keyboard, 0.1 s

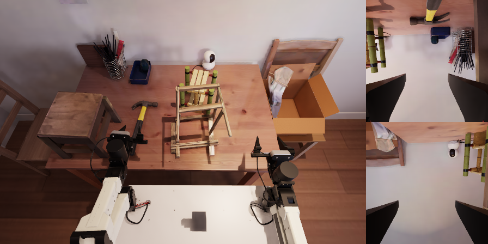R 348 765 377, 0 8 100, -100 -4 1, 88. L -248 761 436, 6 27 96, -100 -4 7, 62. Camera 931, -2 85 52, 100 2 0

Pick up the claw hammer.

L> f12 w17 k3 x1
